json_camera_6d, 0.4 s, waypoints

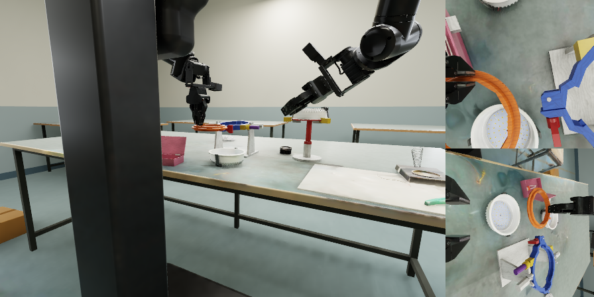R 216 -123 725, -65 48 60, 62 -14 78, 39. L -100 -109 922, -1 98 18, 77 12 -63, 7. Camera 212, 0 -98 -18
{"right": {"position": [0.216, -0.123, 0.725], "rotation": [-0.451, -0.869, 0.206, 0.616, -0.136, 0.776], "gripper": 0.039}, "left": {"position": [-0.100, -0.109, 0.922], "rotation": [0.638, -0.139, 0.757, 0.770, 0.122, -0.626], "gripper": 0.007}}

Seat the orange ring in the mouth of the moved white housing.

{"right": {"position": [0.216, -0.123, 0.725], "rotation": [-0.449, -0.869, 0.207, 0.617, -0.134, 0.776], "gripper": 0.040}, "left": {"position": [-0.043, -0.080, 0.896], "rotation": [0.495, -0.153, 0.855, 0.869, 0.089, -0.487], "gripper": 0.000}}
